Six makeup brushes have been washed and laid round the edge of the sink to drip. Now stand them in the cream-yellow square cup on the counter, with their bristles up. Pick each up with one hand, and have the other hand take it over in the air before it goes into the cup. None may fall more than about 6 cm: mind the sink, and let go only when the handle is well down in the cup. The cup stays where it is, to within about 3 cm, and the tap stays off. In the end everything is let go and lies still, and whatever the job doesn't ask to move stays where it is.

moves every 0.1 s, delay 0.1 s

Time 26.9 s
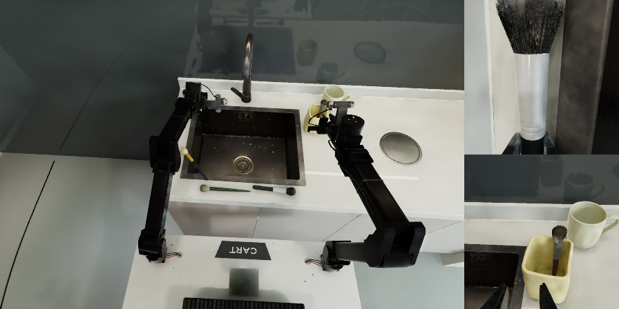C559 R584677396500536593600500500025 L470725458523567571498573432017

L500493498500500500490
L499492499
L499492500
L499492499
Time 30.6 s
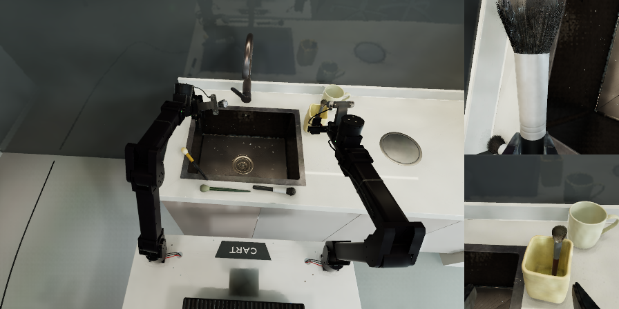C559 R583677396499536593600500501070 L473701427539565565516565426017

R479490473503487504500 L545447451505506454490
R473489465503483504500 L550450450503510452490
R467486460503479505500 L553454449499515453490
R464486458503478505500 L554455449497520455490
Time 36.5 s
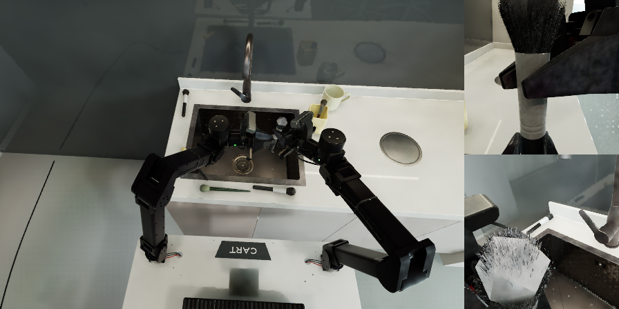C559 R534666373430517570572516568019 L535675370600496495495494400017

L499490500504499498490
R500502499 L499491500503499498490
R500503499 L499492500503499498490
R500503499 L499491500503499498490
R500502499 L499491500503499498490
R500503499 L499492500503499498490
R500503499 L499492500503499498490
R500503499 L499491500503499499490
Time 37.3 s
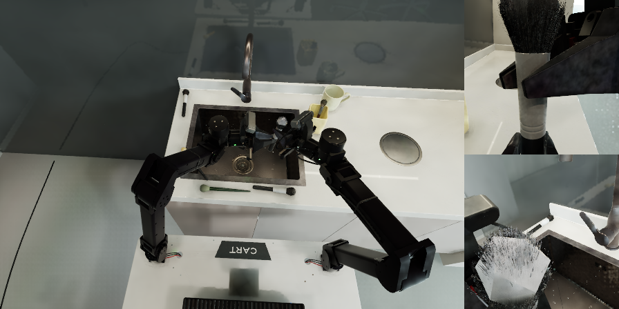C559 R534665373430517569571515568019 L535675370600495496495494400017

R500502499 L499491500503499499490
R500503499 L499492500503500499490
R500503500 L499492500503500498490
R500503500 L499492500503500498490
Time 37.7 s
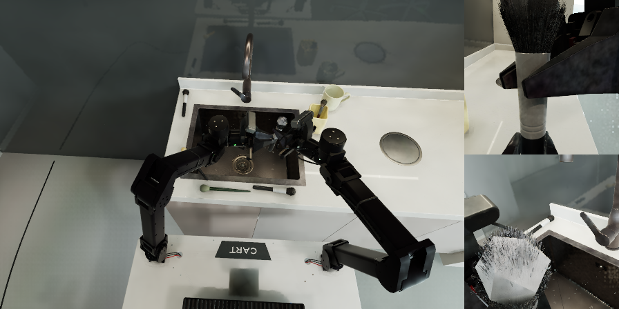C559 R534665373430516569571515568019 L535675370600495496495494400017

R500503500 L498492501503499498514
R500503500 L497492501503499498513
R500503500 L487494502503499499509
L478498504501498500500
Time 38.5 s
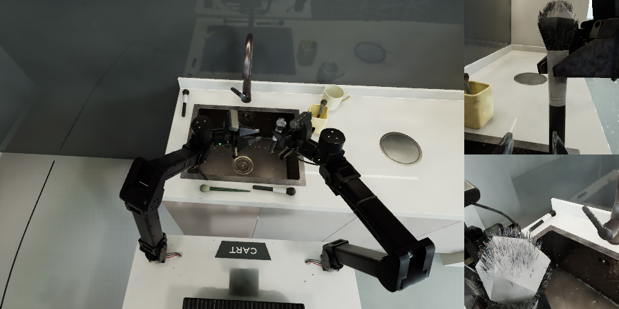C559 R534667373430519569571517568019 L519675375600495507507495400029

R536486540503518497490 L440515533487474504500
R545484548502521495490 L440519535484472505500
R551483554502524494490 L441522537481471507500
R553484555502525494490 L442525537479471508500
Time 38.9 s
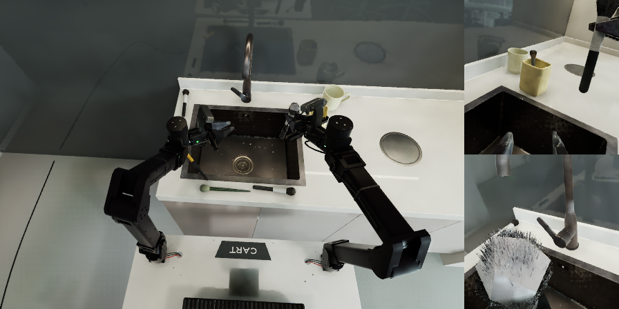C559 R548662388447521582585514551019 L496679388591505540540481411029

R553486555501525494490 L442527538478470509500
R554486555501525494490 L441527539477470511500
R552488553501524493490 L442529539476471512500
R551492552501523493490 L443533538475471514500
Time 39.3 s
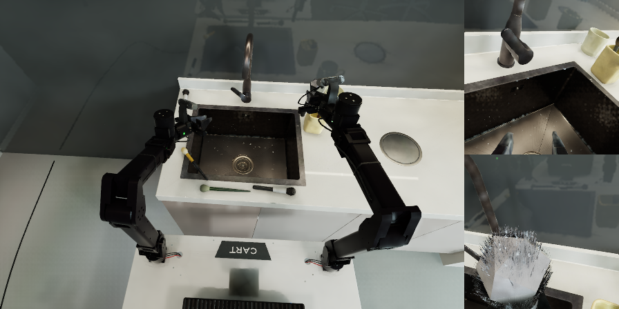C559 R568658409476524594597507523019 L475688404568530567574468440029

R542502544500519494490 L445536538474473515500
R535511537500516496490 L446535539475475515500
R523521525501511497490 L451535542477478514500
R514525517503507498490 L457536543479481513500
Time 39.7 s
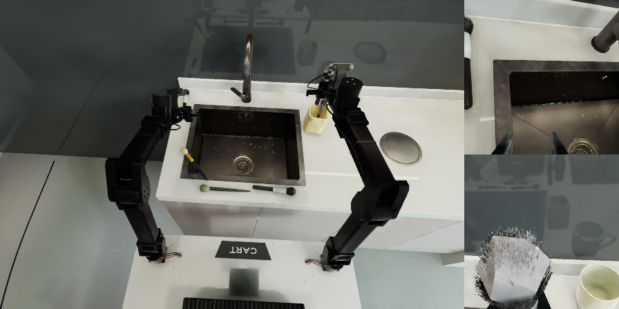C559 R583663425498527596600502501019 L455699423534561572594473478029

R508526510503503498490 L468533538483486511500
R506528506503502498490 L475530534486489508500
R504528503502502498490 L485522523491493505500
R504528502501502498490 L492516513494496503500
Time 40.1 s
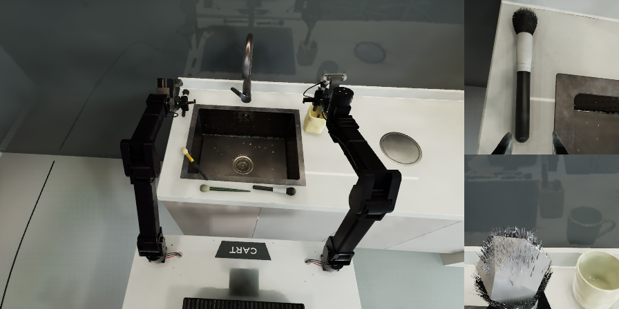C559 R584677428501528596600501499019 L445710439513576563599484498029

R504527502499502498490 L496506505497498501500
R503528503498502498490 L498501500
R503526504497502496490 L498500498
R502524505496502495490 L498500499
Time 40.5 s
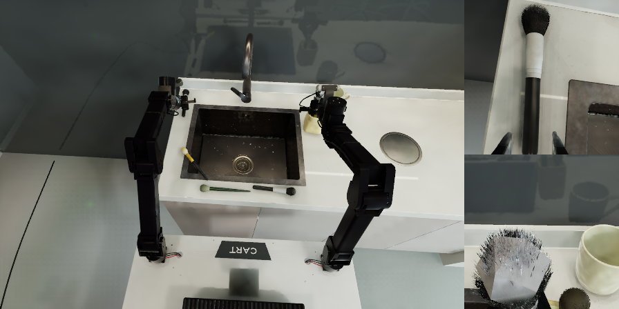C559 R584691429501533594600500499019 L444713442510579561599486501029

R501517506496502495490
R499513507496501495490
R500506506497501495490
R501502504498501496490 L499501498
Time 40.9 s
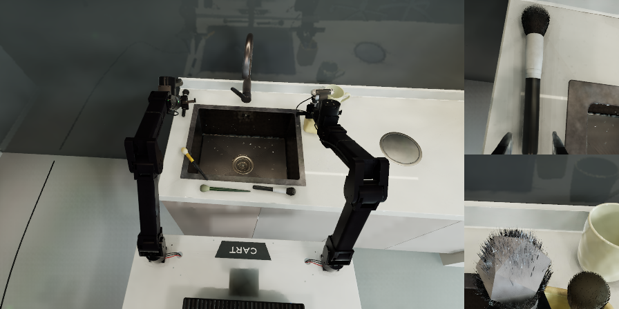C559 R584699430503539592600496499019 L444713442510579561599486501029

R501499502
R501498501
R502498501
R502498501
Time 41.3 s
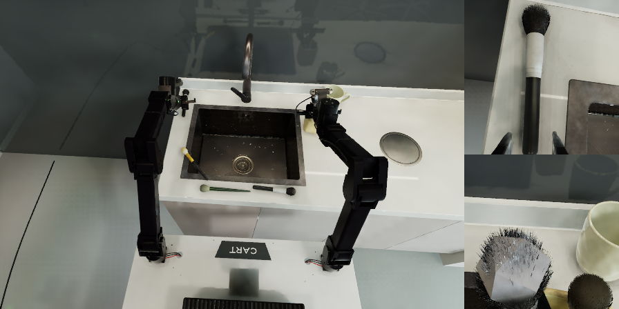C559 R584700431504541591600494498019 L444713442510579561599486501029

R502498501
R501498501
R501498501
R501498500
R501498500
R501498500
R501498500
R501498500
R501498500
R501498501
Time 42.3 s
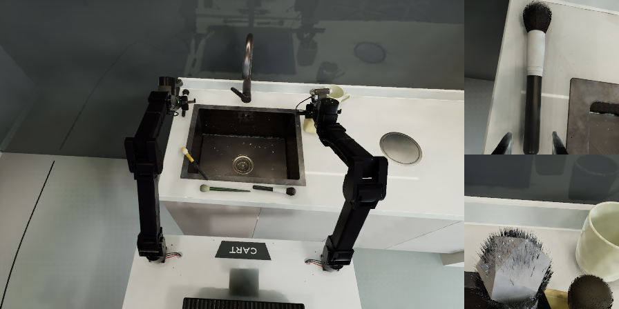C559 R584700431504541591600493498019 L444714442510579560599486502029

hold
hold
hold
R500498500
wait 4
R501499500501500500514 L500503504501500501507
R501499500500500500513 L500506508501500502507
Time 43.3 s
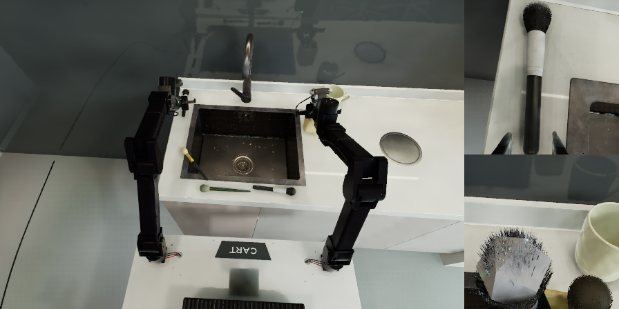C559 R584700431505541591600492498020 L444714442510579560599486502030

R500498499500500500509 L502514518502501505500
R500498496 L503524525503501507500
R500493488 L505530526503502507500
R500489481 L504529526503502506500
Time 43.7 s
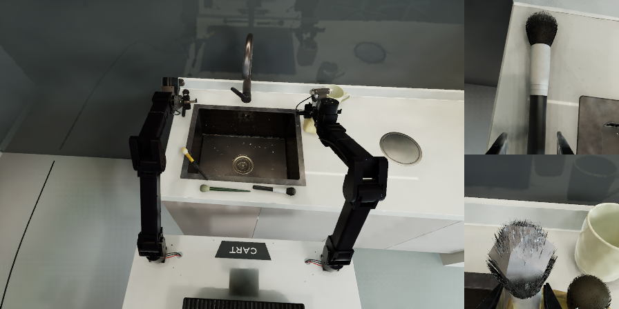C559 R584699430505541591600492498030 L444719448505578563600492502035

R500482470 L502522522502501504500
R500479461501500501500 L501518516
R501472453502499503500 L501513508
R502469450502499504500 L501511504
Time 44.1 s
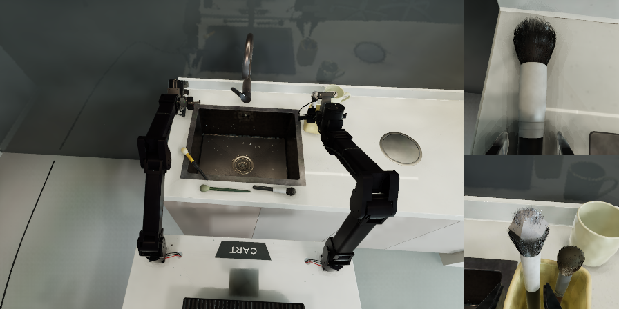C559 R584691418505539592600492498030 L445726455503576564600496501035

R502470454501499505500 L501509502
R501474460501498505500 L501508501
R500485472499498504500 L501508501
R500493481499499503500 L501508500
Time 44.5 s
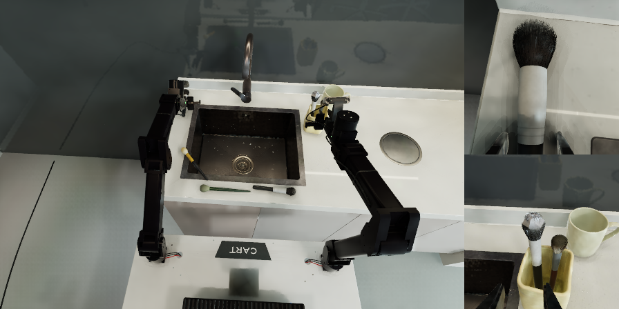C559 R583677401502535594600497500030 L445727456503576565600496501035

R500501490 L501508500
R500503496 L501508500
R500504499 L501508500
R500504499 L501508500
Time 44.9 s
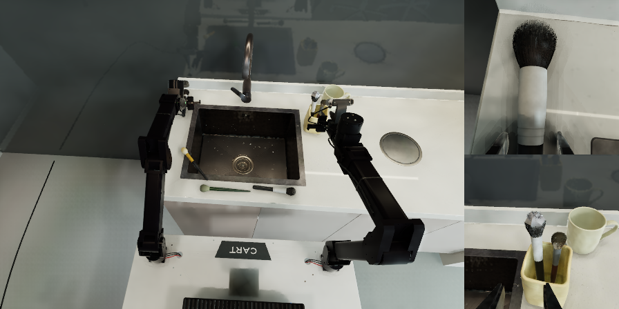C559 R583676398501535594600498500030 L445727456503576565600496501035

R500504500 L501508500
R500504500 L501508500
R500503499 L501508500
R500503499 L501508500
R500503500 L501507500
R500503500 L501507499
R499503499 L501507498
R499503500 L501507498
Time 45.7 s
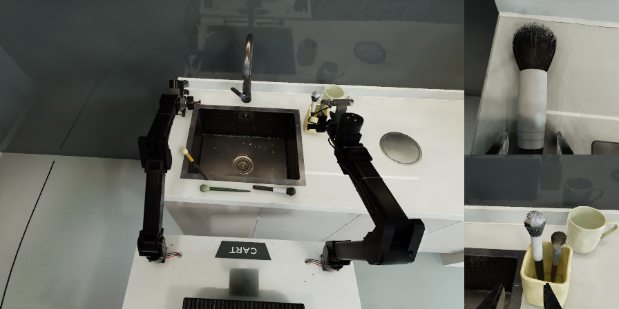C559 R584676398501535594600498500030 L445727456503575566600496500035

R500503500 L501507498
R500503500 L501507498
R500503500 L501507498
R500503500 L501507498
R500503499 L501507498
R500503499 L501507498
R500503500 L501507498
R500503500 L501507498
R499503500 L501507498
R499503500 L501507498
R500503500 L501507498
R500503500 L501507498
R500503499 L501507498
R500503500499499501540 L501506497499500500464
R500503500499499501540 L501506497499500500464
R500503499499500501526 L505504495498502499479
R499503499499500501508 L507504494497502499484
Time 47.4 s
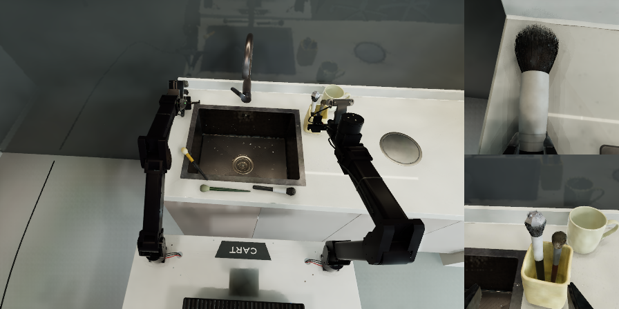C559 R584676398500535594600499500066 L443727457501574567600498502016

R500503500 L507502493497502498484
R500503500 L507500491497502498484
R500503500 L507489486497502499490
R500503500 L506478482
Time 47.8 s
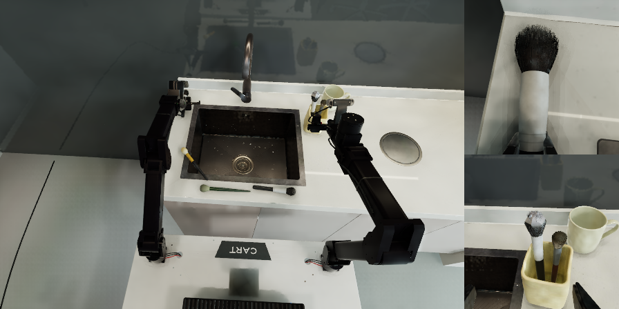C559 R584676398500535594600499500071 L444727455501575566600498501016

R500503500 L507461472501502498490
R500503499 L507445468506502497490
R500503499 L513435465513504494490
R500502500 L520436462516506492490
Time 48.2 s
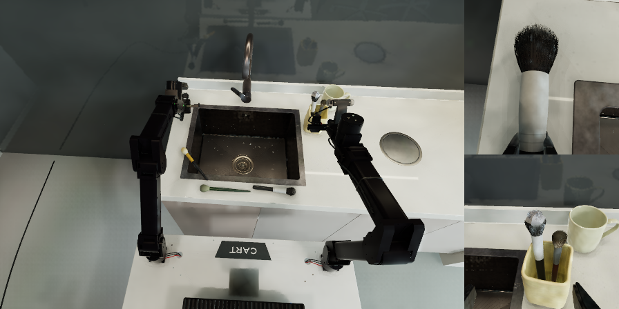C559 R584676398500536593600499500071 L446716442504577564600496498016

R500500500 L531445459519510487490
R500501499 L537449459522513484490
R495498492501497503500 L544454460526517481490
R490496486503494505500 L549457461528519480490
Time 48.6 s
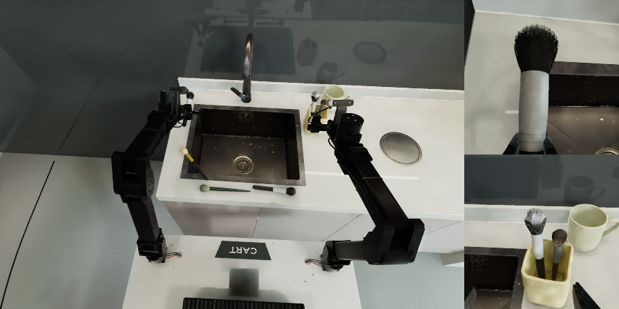C559 R583677397500536593600500500071 L456700423525561575597481483016

R480490475507489509500 L553460462529523479490
R473487467509485513500 L555462462529526479490
R468483461511481515500 L556464461529528480490
R464483458511479515500 L558465460529529482490
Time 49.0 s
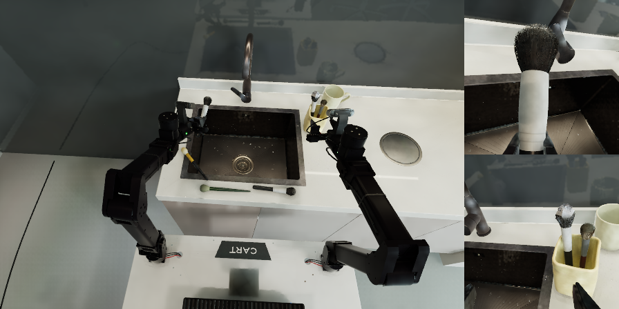C559 R575674387482527594598512515071 L475693406559527576579466450016

R462483458510478514500 L558464458528531484490
R461483459509478513500 L558468457527531486490
R458484462508477512500 L559471457525531489490
R456484465507477511500 L560472457523530491490
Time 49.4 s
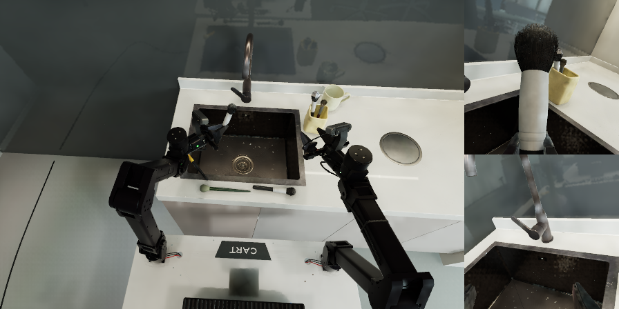C559 R561669371454510588587524543071 L497685390587493549546473415016

R459486473506481509500 L560470461521528492490
R463488481505484507500 L559471464518526493490
R474492491503490505500 L553474471514520495490
R482495497502494503500 L547477476510516497490
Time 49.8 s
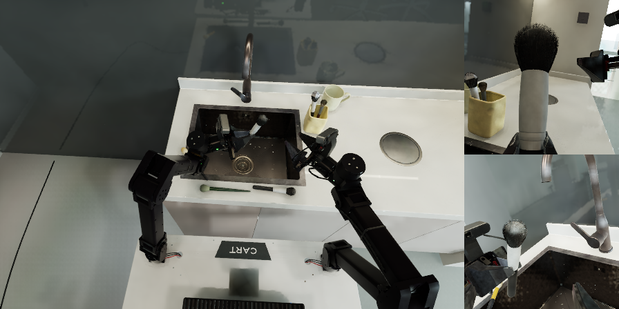C559 R546664363434498575571529564071 L520677376597477512510490401016

R491497500 L533482485506511498490
R497497501 L521488491503506499490
R500497501 L509493497502502499490
R500497501 L502495500
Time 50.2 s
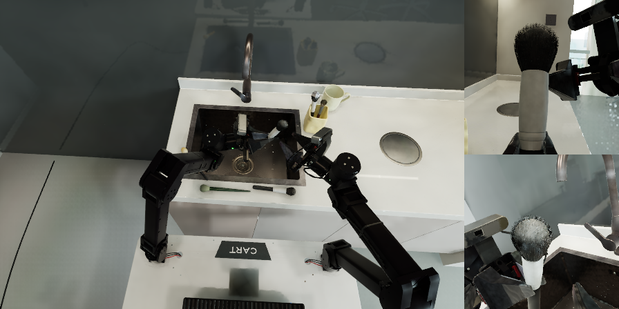C559 R542664362431497572568530567071 L532672370597475497496496400016

R500497501 L500495500
R500497500 L499494500
R500497500 L499494500
R500497500 L499494500
R500497501 L499494500
R500497501 L499494500
R500497500 L500495500
